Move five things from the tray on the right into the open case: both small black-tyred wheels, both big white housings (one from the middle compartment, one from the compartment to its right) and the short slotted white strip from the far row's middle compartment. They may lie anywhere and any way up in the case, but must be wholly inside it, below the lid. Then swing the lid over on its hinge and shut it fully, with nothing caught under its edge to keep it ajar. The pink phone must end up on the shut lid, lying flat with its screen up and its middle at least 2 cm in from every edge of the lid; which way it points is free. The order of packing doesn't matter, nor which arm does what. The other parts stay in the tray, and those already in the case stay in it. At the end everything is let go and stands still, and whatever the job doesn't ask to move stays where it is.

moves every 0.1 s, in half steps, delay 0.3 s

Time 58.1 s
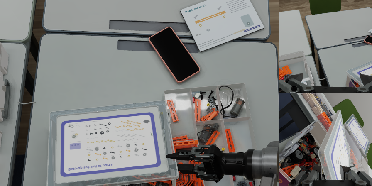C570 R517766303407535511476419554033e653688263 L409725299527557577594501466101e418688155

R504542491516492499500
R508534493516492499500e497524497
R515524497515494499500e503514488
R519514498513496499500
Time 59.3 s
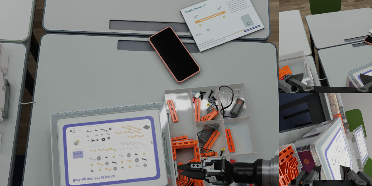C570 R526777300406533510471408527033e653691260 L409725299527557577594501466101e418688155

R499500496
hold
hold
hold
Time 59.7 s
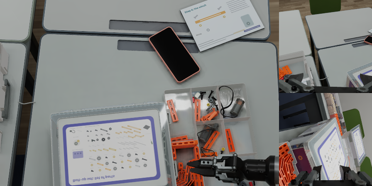C570 R530771301406532510471408527033e656687255 L409725299527557577594501466101e418688155

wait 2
R500504520490512498540
R499508543480526498540
R495506550478530497540
R493506550478528497534
R493504550478528499522
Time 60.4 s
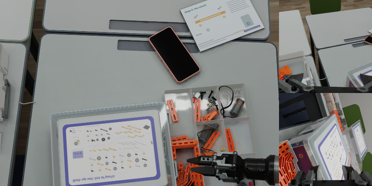C570 R530772304407534514472410534052e656687256 L409725299527557577594501466101e418688155

R495504552478528499512
R495506550478528497500
R495504552480528498500
R493504550478528497500e494518509
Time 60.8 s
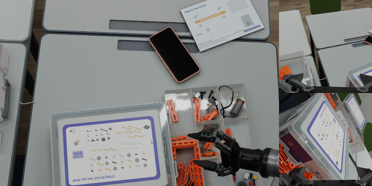C570 R530774315412540528481418555094e655688257 L409725299527557577594501466101e418688155

R493504550478528497500e492520508
R493504550478530497500
R494506548478530497500
R493504550478528499500
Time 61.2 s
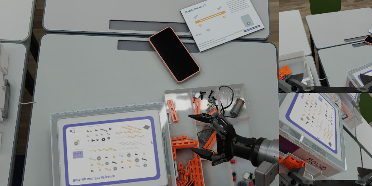C570 R530776326421547539492429570096e654690260 L409725299527557577594501466101e418688155

R493504552478528499500
R496504554480528498500
R495504552480528498500
R496506554478530497500
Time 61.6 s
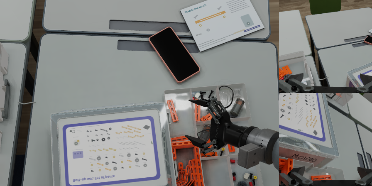C570 R529778336431556546508443582096e651693264 L409725299527557577594501466101e418688155

R496504556478530497500
R498504557480528496500e470530534
R498504557480528496500e466530536
R496508554478530497500
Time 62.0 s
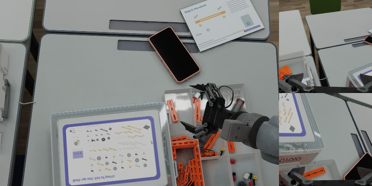C570 R529781346443566549525457587096e646697271 L409725299527557577594501466101e418688155

R498510557478530497500
R499510559478530497500
R502512558478532497500e454462572
R502512558480530496500
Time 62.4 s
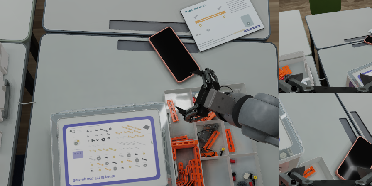C570 R528783356455575548543471586096e639702280 L409725299527557577594501466101e418688155

R505512560481528494500
R506516559479530493500e438438570
R507514561479530493500e432438567
R508512557483528494500
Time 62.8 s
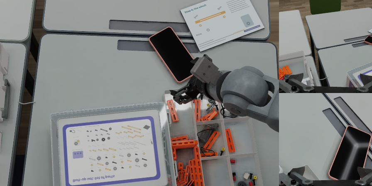C570 R527785366466584543561485578096e629697292 L409725299527557577594501466101e418688155

R511510552485524495500
R508512537487518495500e448460534
R509504526495510497500
R507504522497508497500
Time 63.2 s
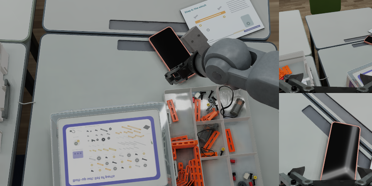C570 R527788376476591535575495566096e617688304 L409725299527557577594501466101e418688155

R505508515492510498500e468476518
R501508515492510498500e461468520
R506502520497508497500
R505504515497506497500
